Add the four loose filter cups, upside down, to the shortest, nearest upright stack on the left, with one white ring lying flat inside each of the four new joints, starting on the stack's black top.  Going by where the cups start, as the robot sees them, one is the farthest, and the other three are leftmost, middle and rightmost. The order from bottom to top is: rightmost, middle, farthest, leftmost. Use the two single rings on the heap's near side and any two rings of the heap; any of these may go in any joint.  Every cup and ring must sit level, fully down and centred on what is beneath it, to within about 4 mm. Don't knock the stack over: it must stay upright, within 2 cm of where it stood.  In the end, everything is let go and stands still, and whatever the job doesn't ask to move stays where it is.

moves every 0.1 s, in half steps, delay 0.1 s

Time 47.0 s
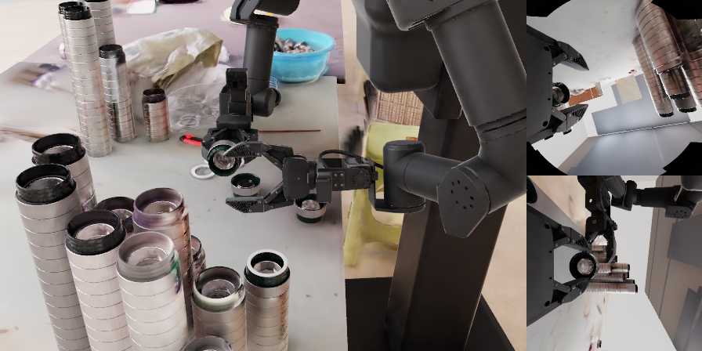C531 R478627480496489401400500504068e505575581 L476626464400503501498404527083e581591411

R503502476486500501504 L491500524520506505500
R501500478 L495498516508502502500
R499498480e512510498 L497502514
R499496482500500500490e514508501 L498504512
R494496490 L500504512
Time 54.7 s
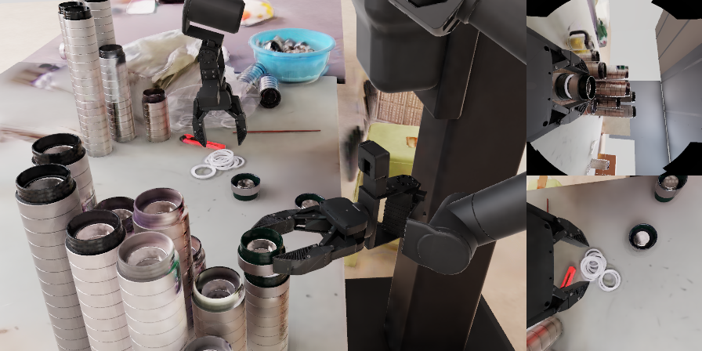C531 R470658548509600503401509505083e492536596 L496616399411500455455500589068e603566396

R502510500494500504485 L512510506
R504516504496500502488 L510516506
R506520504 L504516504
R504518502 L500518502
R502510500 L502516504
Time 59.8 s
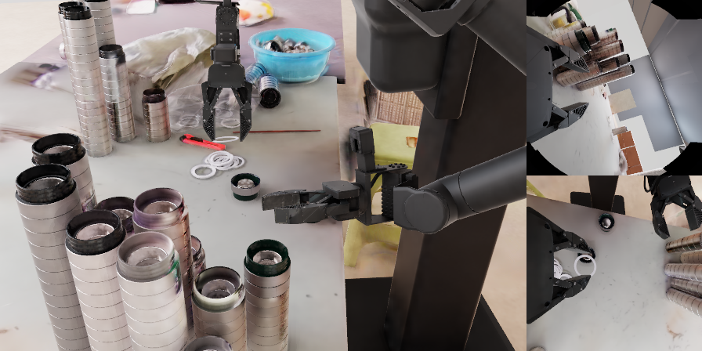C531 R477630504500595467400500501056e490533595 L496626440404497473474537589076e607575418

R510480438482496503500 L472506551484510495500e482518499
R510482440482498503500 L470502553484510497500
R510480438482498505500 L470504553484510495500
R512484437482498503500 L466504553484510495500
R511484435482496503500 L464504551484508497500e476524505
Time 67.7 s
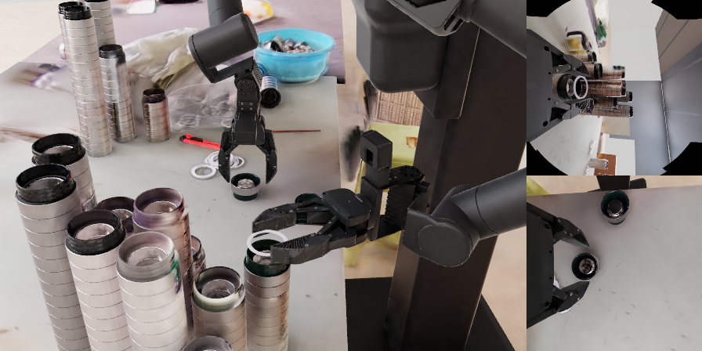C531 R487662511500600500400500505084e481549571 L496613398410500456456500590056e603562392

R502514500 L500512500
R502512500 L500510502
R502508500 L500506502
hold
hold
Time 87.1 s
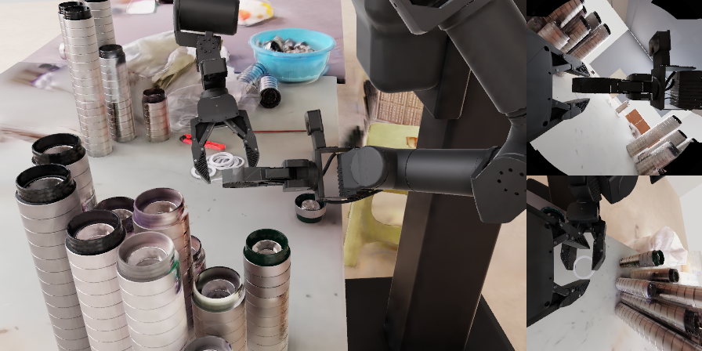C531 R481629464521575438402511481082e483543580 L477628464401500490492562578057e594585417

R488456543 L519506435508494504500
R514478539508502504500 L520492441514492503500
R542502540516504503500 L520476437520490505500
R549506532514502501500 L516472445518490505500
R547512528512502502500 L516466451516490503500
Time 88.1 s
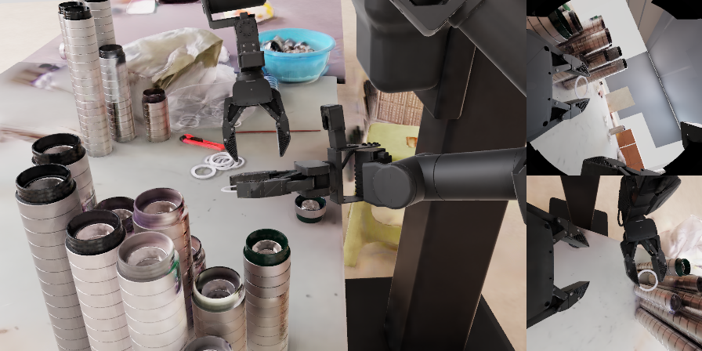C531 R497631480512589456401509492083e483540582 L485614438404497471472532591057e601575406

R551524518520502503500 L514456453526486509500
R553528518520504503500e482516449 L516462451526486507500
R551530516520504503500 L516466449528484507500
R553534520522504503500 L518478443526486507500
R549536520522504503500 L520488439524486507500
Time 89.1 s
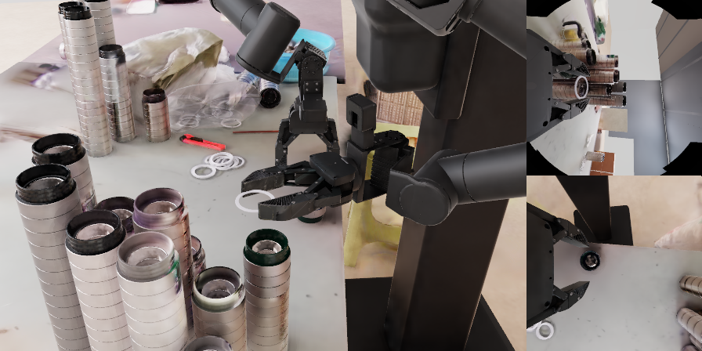C531 R520647490501600491400502503083e479553556 L493604410411500455455499589057e606563396

R516522505510502502500 L509500472
R512524506512502502500 L511500472
R514522505512502502500 L511502474
R508520502506502502500e516532493 L507502478
R506518502e518534509 L505500482
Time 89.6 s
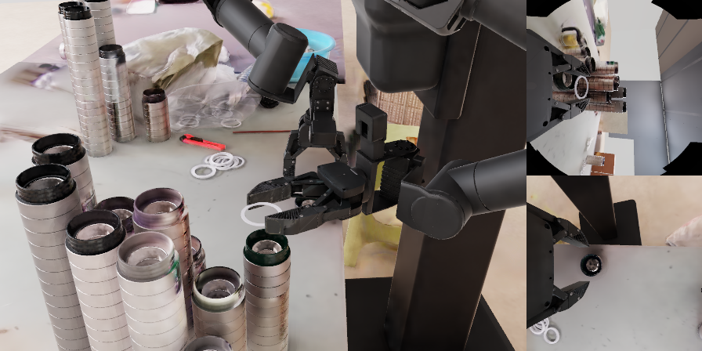C531 R523652491499600500400499504083e480558549 L495604403411501455455500589057e605559392

R506518500 L505500484
R500514498 L507502484
R500514500 L507502484
R502514502 L505500486
R502512504e514520511 L504500490e506496504
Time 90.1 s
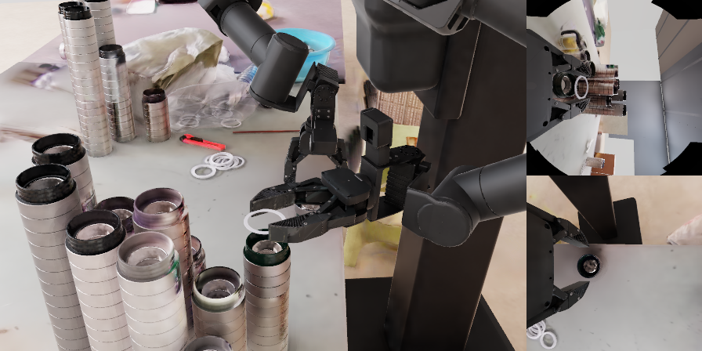C531 R523656491499600500400499505083e483562549 L496604399410501455455500590057e605557390

R502506502e512518512 L502500494e506498506
L504502496
hold
hold
hold
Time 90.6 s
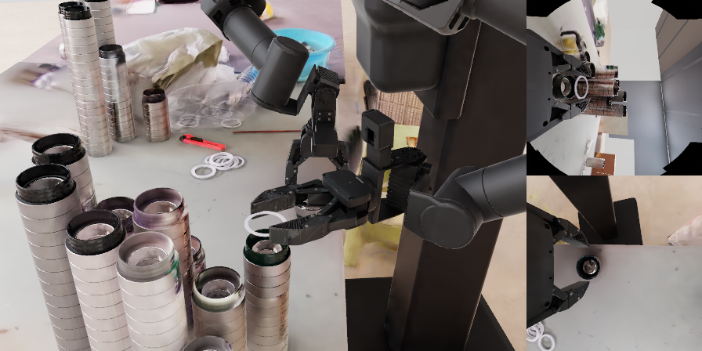C531 R523657491499600500400499505083e484565550 L496604399410501456456500590057e606557391

hold
R496508500 L502504500
R494514500 L502510500
R496518500 L502514502
R500520502 L500514502
R502518502e514520507 L498514502
R504510502e514520507 L498508502
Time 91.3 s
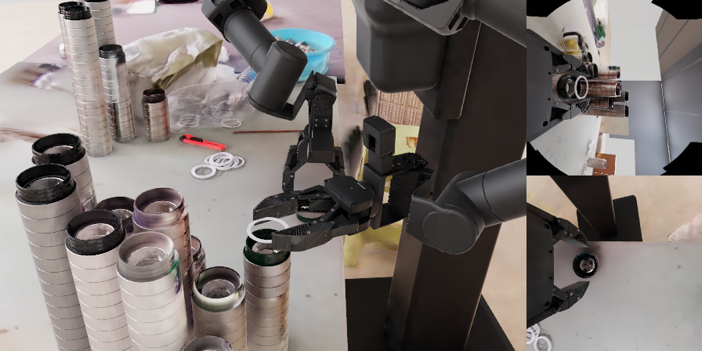C531 R522661491499600500400499504083e485566551 L497607399410501456456500590057e606558392

R504510498 L498506502
R500512498 L498508502
R500514500 L498512502
R502512500 L498510502
R504508502e510512506 L498504500
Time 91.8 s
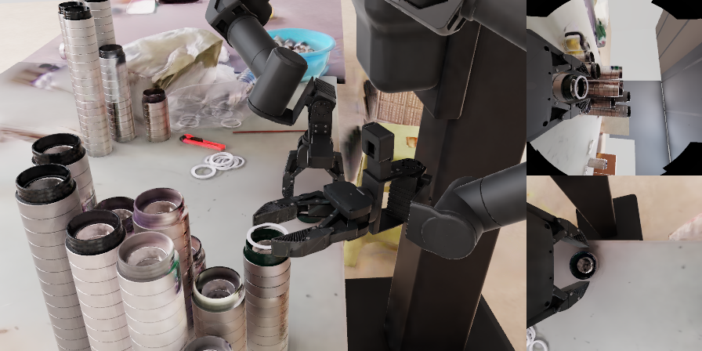C531 R522664491499600500400499505083e487569551 L497610399410501455455500590057e605560392

R504504502e508510506
hold
hold
hold
R500500498500500500477 L498500502500500502514
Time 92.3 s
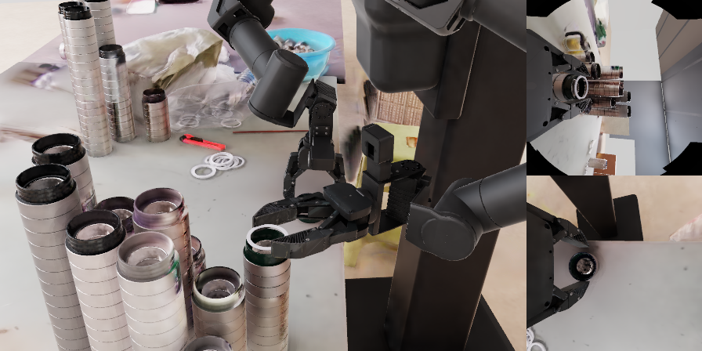C531 R523664491500600500400500505083e488570552 L497610399410501455455500590057e605560393

R500498500500500500477 L500500502500500502512
R500498500500500500482 L500500502500500500510
R500498500500500500493
R500500500500500500493
R500500500500500500493
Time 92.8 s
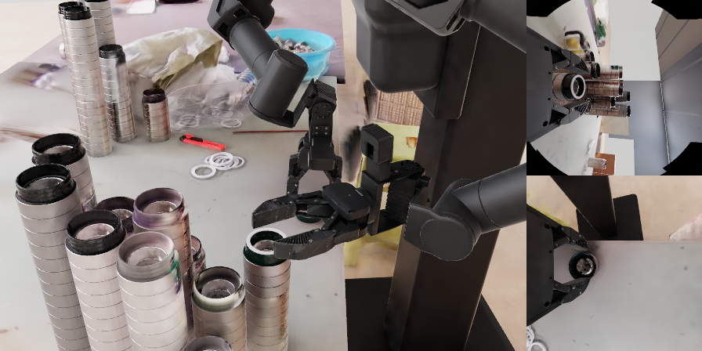C531 R523664491499600500400499505068e488570552 L496610399410500456456500590068e606560393

hold
R500472500 L529500513500500500515
R500444500 L555500526500500500515
R496450496 L551506522502500498512
R484452491484500501490 L541510532512502502505
R476442491472498499490 L540510548524504507500
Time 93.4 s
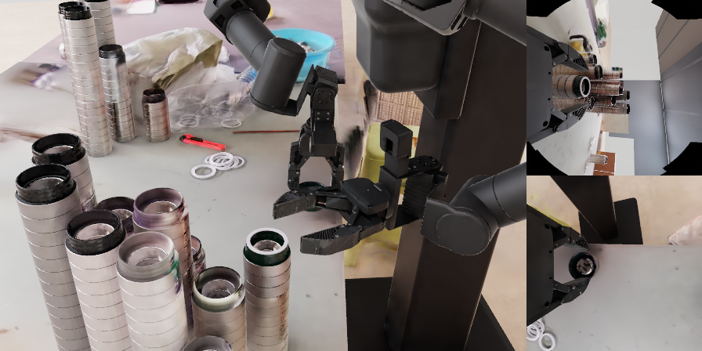C531 R523654490500600497400500504068e487567556 L505609404410500457457497590082e608559396

R474450495478500501504 L534512545522504505500
R466462489474500501500 L500514544522506505500
R455466482464498499490 L474518551526506507500
R443466484460500500490 L460518554530506511500e481548523
R447468484460498500504 L454516548530506511500
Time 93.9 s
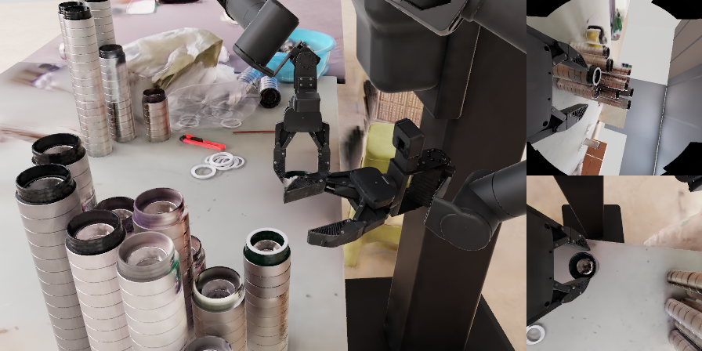C531 R513644486501595468400502502068e490560576 L505614417408505462462473589083e607564400

R457476486460500498500 L457512538530506509500
R464480489462500498490 L459508532530508511500
R468486495464498497490 L463508531528508511500
R468488493462498500504 L463510531528506511500
R466492495462500500500 L465510533530508509500
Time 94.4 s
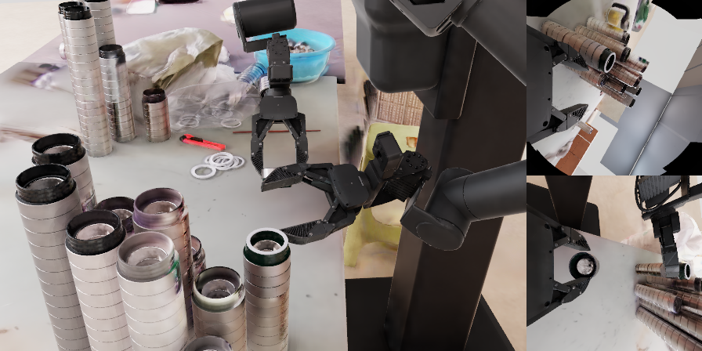C531 R502637480503576435400502498068e501554597 L496618425405507468470448580083e600574401

R470496495464500495490 L463508533530508509500
R468496493464500497490 L465508533530508511500
R466494491462500498504 L467508535530508511500
R470496491462498498500 L470510539528508511500e473528515
R468498489464498497490 L472508541528508511500e479526519
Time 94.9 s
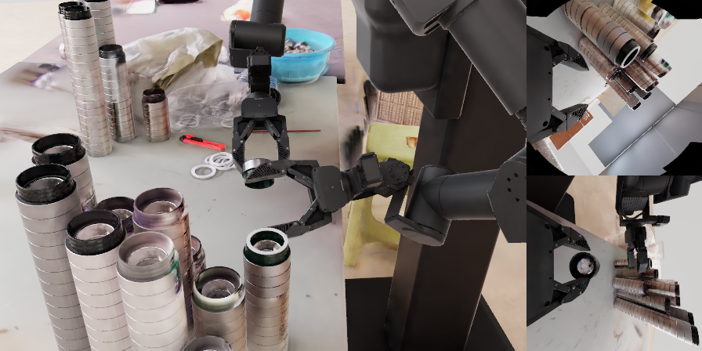C531 R493633477505548412400503496068e509556602 L488621433403507477480426564083e591581402

R467496481462498498490 L476512541530506509500
R465494479462498500504 L476510543530506509500
R467496475462498500500e488562442 L476508549530506509500
R467494473460498498490 L478508551530508511500e491518528
R475496469462498498490 L480506545530508511500e505510526
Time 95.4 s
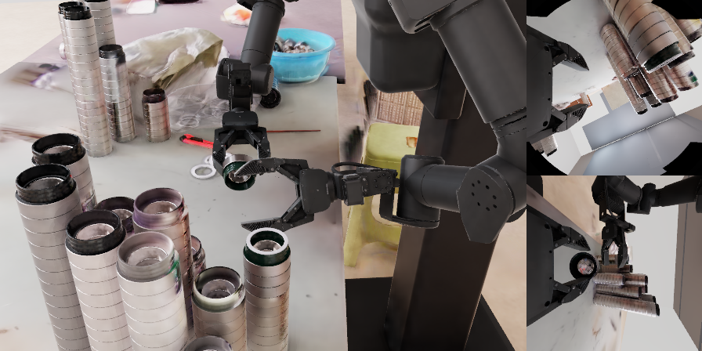C531 R485630472507517402400502493068e508567593 L483624442401505484488411545083e585586406

R477496465462498498504 L487508533530504507500
R486494463462498500500 L487506531530506509500
R495498464462500500490 L485504537532508511500
R505502466478500499490 L487500529522504507500e507504518
R507504464494502498504 L491498518508500504500e509504522
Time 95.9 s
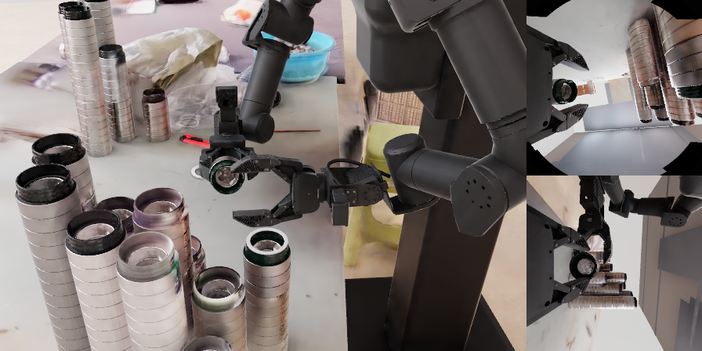C531 R481628463510483402400500490068e512586570 L479626452400500491498402518083e585588410

R501496478 L496500510
R501496482500500500490 L498504512
R503496484 L497502514
R503496484500498500504 L497502516
R504498490 L496500510
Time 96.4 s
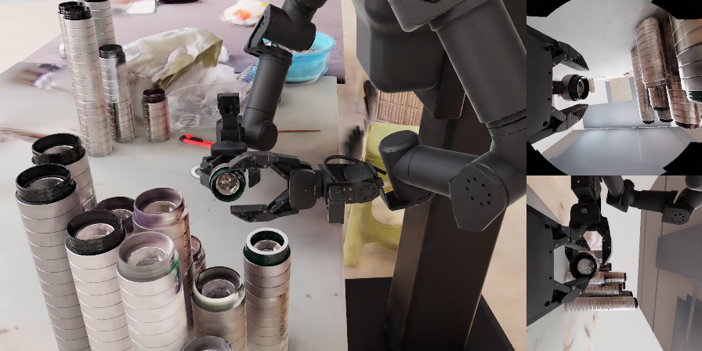C531 R481627459509483402400501491068e512588565 L479627456400500490498402518083e586589413

R504496488500498502490 L498500506
R505496486 L498500504
R503496482500500500504 L496500504
R504498488 L496498502
R504498494498498500490
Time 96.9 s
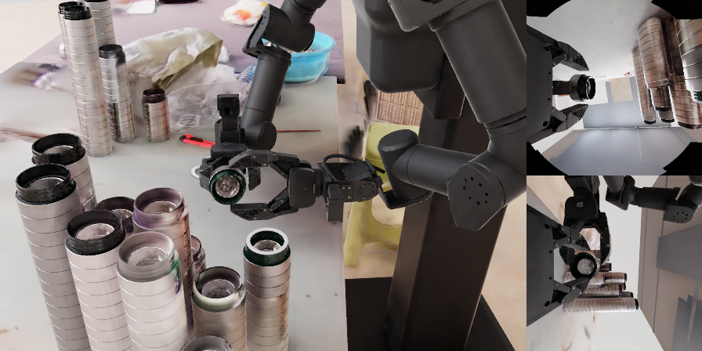C531 R481627456509483402400501491068e512588564 L479627457400500490498402518083e586590415

hold
R500498498500500500504
hold
R504500500500500502490
hold
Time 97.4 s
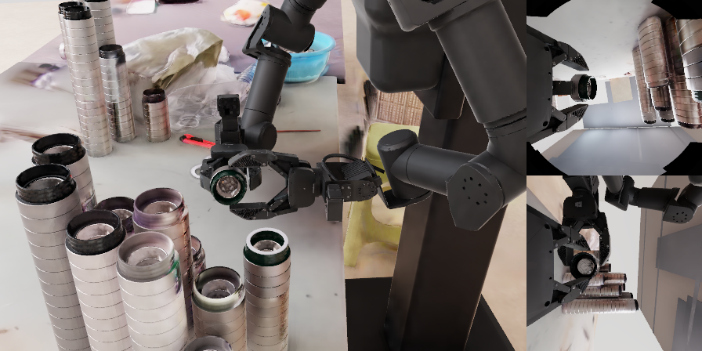C531 R482626456509483402400500491068e512588564 L479627457400500490498402518083e585590415

R500500500500500500504
hold
R502500500500500500490
hold
R500500500500500500504
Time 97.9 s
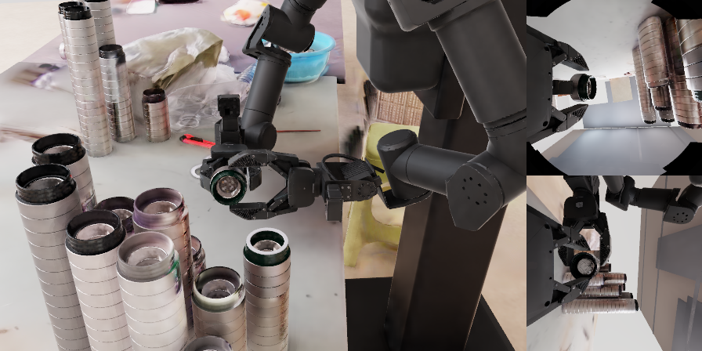C531 R482626456509483402400500491068e512588564 L479627457400500490498402518083e585590415

L502500500500500500479
R500500500500500500490 L502498500500500500479
L502498500500500500483
R500500500500500500504 L502500500502500500493
L502498500502500500494
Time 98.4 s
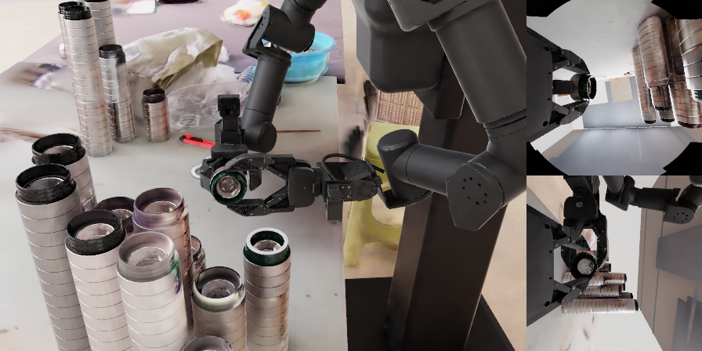C531 R482626456509483402400500491068e512588564 L479627457400500490498402517068e585590415

R500500500500500500490 L502498498500500500494
R500500502500500500516 L500500498500502500504
R500500502500500500517
R498502508500500500514 L503496478
R499504514500500500506 L504492460498498500500
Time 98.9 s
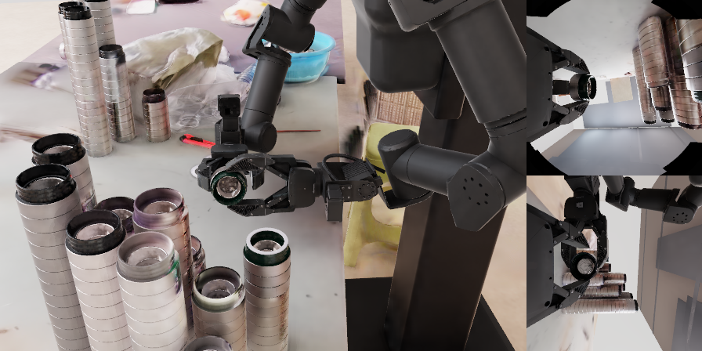C531 R482626456510483402400500490083e512588564 L479626455400500491498401517068e586589413

R497504520 L506496448482496495500
R497504520 L508498446468492489500
R495504520 L510490452464492489500e516488489
R497504520 L510484458464494489500e528484495
R497504522 L514482457463492487500
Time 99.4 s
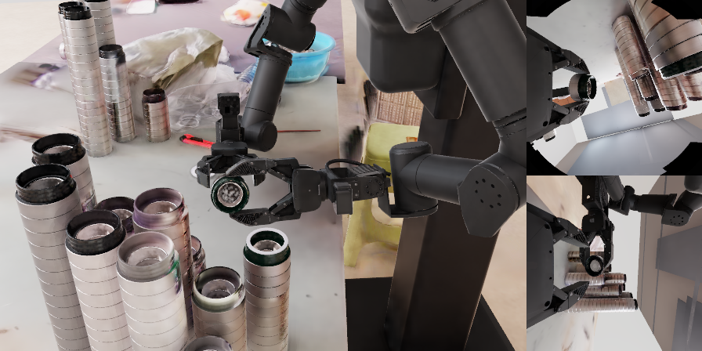C531 R482627460510483402400500490084e512588566 L481623444401504485490409541068e588586408

R497504522 L514476459464490489500
R495502522 L511476468464492489500
R495500522 L509480472464492489500
R497498522 L509480472464490489500
R497498520 L509480474464490489500
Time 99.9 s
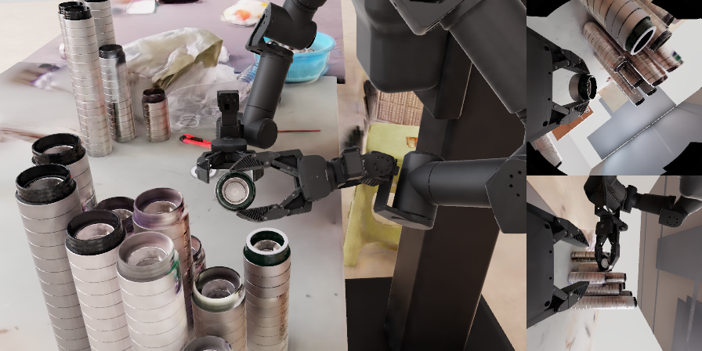C531 R481628466510483402400500490084e513587568 L484617437403506476479429567068e596581408

R497496520 L509478474464490489500
R497494520 L509478472464490489500e537476515
R497494518 L509478472464490489500
R497494518 L511480470465490487500
R497492516 L509480470466490489500
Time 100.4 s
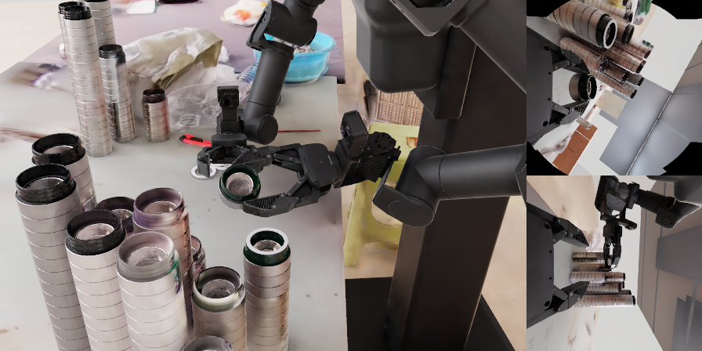C531 R481627470509483402400501490084e513586571 L486611431406506466467457584068e604576411

R497492514 L511480472464490489500
R496492512 L511484470464490489500
R496492512 L511486468464492489500
R497492514 L512492461464492489500
R497492514 L512496457464490489500
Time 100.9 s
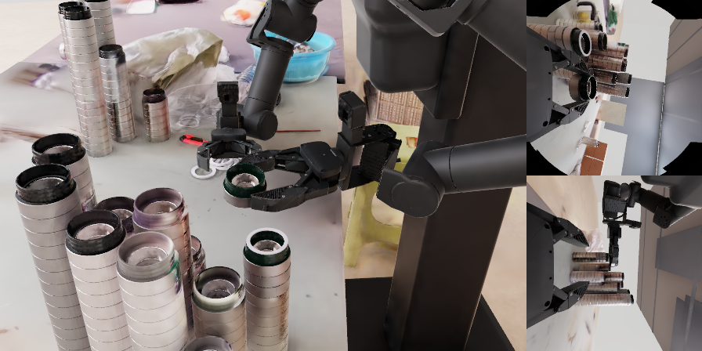C531 R480626473509483402400500491084e513585575 L489607424409501458458490590068e608570410

R499490516 L516498445478494493500
R499488518 L517498435494498498500
R497490516 L517500435e509468470
R496492512 L516502445e509472478
R498494506 L513502463
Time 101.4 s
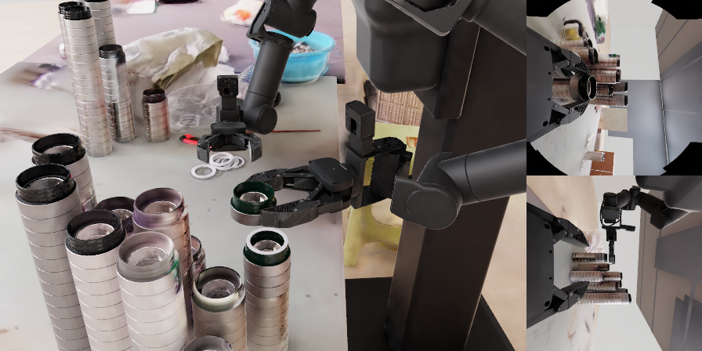C531 R480623477509483402400500491084e513583578 L493607410410500455455499590068e610565406

R498496504 L509500472
R498496504 L507500472
R498496506 L507502472
R498496508 L505502476
R498494508 L505500480
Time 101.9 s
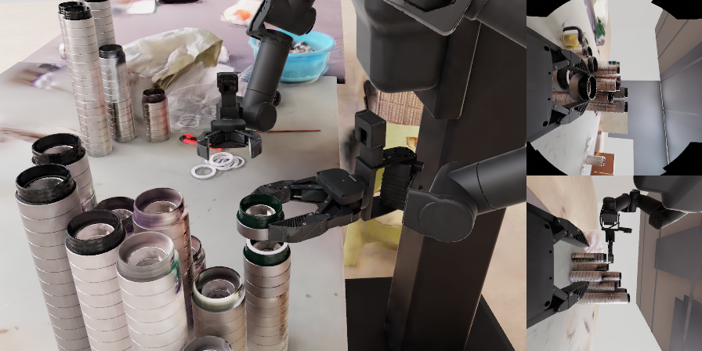C531 R480622478509482402400500490084e513582580 L495607403410500455455500590068e611561402

R498494506 L503500484
R498494506 L503502486
R498496506 L503502484
R498496506 L503500484
R500496504 L504500488
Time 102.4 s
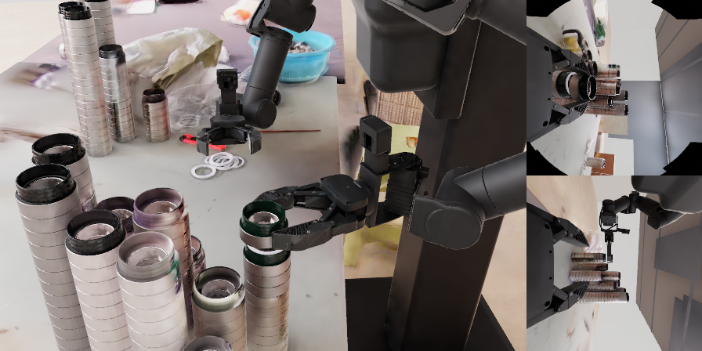C531 R479621480509482402400500491084e513581581 L496607399410500455455500590068e611560400

L502500494
hold
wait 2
L502506500
L504510502
L502516502
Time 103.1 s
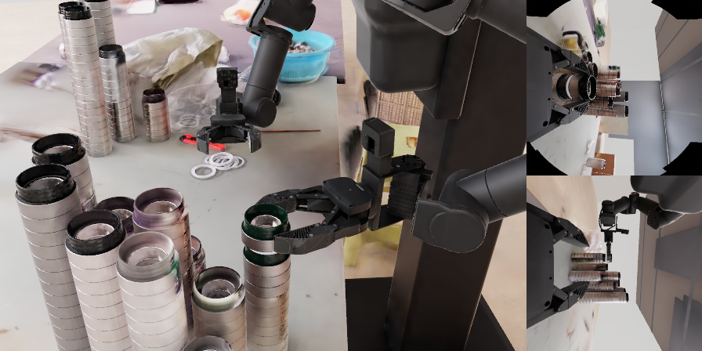C531 R479621480509483402400500491084e513580582 L497608398410500456456500590068e610560400

L500518502
L498518502
L498510502
L498508502
L498512502
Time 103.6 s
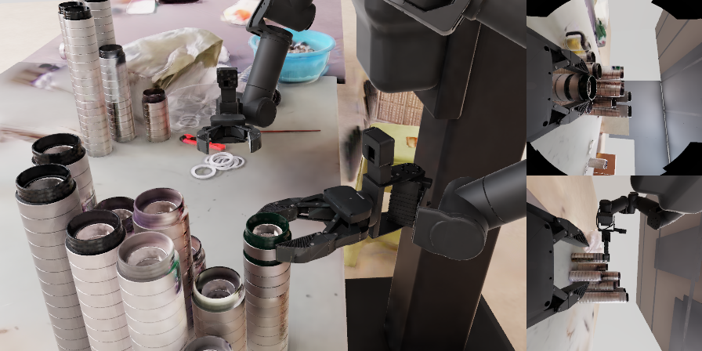C531 R479621480509483402400500491084e513580582 L497611399410500456456500590068e610562401

L498514502
L498512502
L498506502
hold
hold
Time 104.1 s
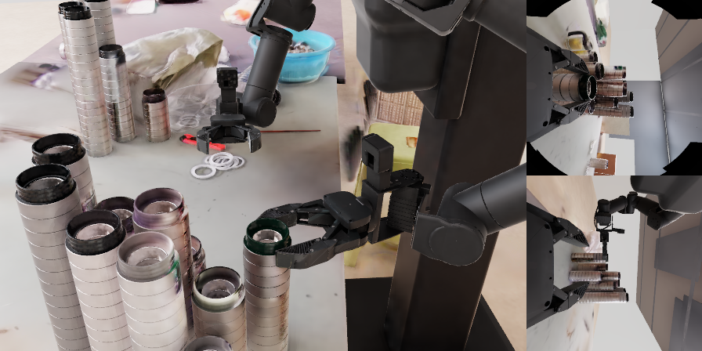C531 R479621480509483402400500491084e513580582 L497614399410500456456500590068e609564402

hold
L498500500500500500514
L498500500500500500509
L500500500500500500506
hold
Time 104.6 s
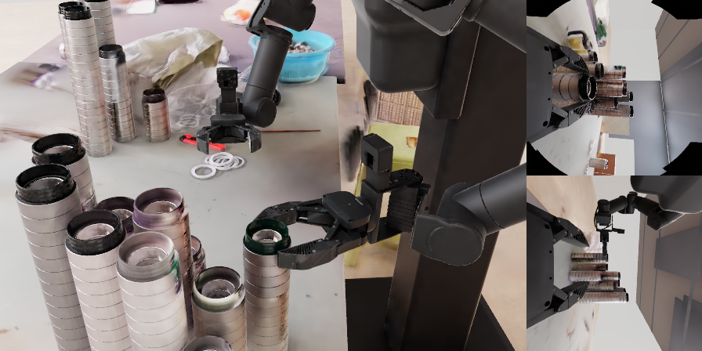C531 R479621480509483402400500491084e513580582 L497613399410500456456500590076e609563402

hold
hold
L527500513
L551500526
L561506528
L537506513
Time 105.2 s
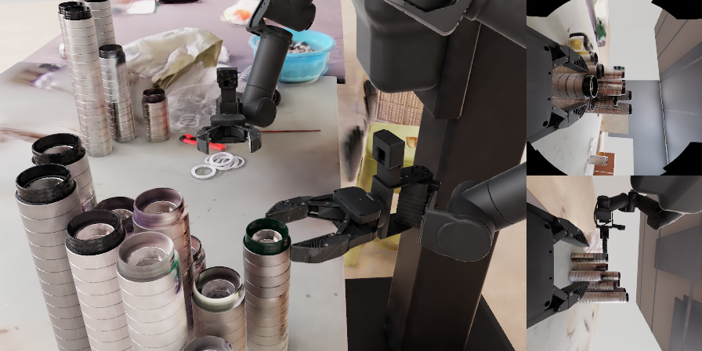C531 R479621480509483402400500491084e513580582 L504613403410499456456500590076e612561404

L545480516
L565450529
L551466520
L520492501
L502498496
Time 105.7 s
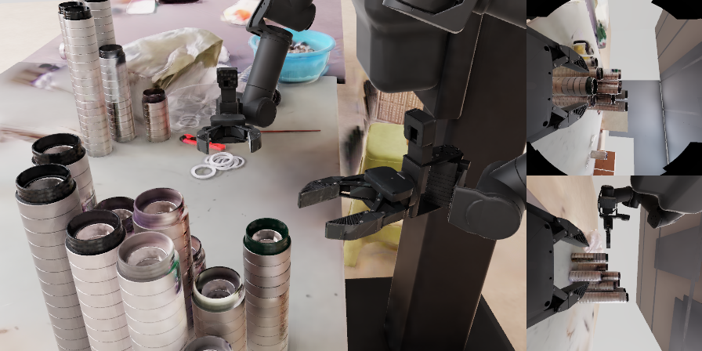C531 R479621480509483402400500491084e513580582 L513608408410500456456500590076e617554407

L502498496
L502498496
hold
hold
hold
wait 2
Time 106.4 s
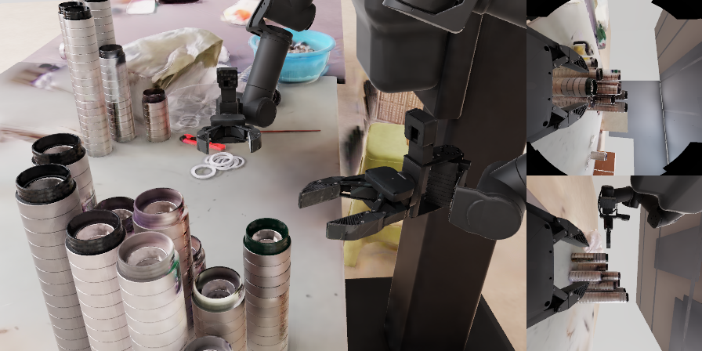C531 R479621480509483402400500491084e513580582 L513607407410500456456500590076e618553407

hold
hold
hold
hold
hold
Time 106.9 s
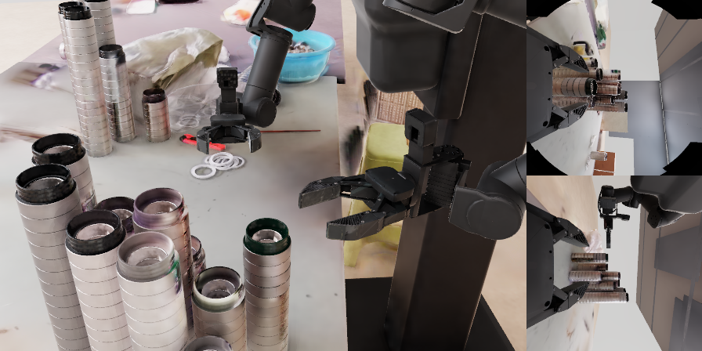C531 R479621480509483402400500491084e513580582 L513607407410500456456500590076e618553407

hold
hold
hold
hold
hold
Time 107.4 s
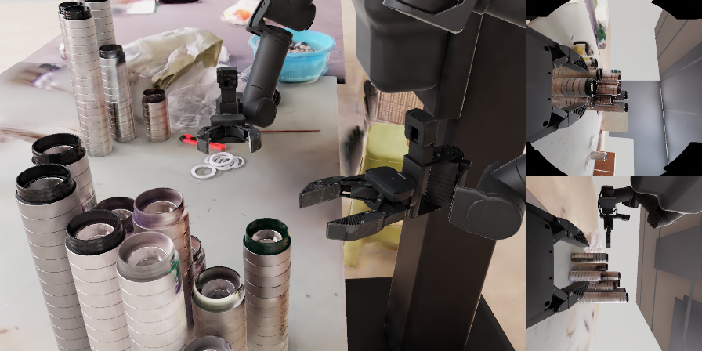C531 R479621480509483402400500491084e513580582 L513607407410500456456500590076e618553407

done
